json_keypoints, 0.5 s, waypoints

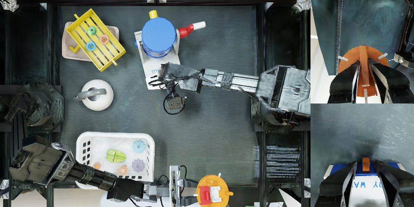R 112 -33 28, 0 0 -100, -24 97 0, 28. L -240 -139 255, 10 -95 28, 97 3 -26, 12. Camera 8 16 870, 1 -1 -100, 0 -100 1
{"right": {"points": [111.6, -32.9, 148.4, 117.8, -56.4, 28.4, 106.1, -9.5, 28.3]}, "left": {"points": [-252.2, -24.8, 221.6, -224.7, -138.8, 251.3, -255.3, -139.7, 259.5]}}

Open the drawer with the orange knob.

{"right": {"points": [113.2, -33.5, 143.5, 117.2, -54.4, 23.2, 106.5, -10.2, 23.8]}, "left": {"points": [-252.5, -25.0, 221.8, -230.4, -139.1, 253.3, -249.7, -139.6, 258.6]}}
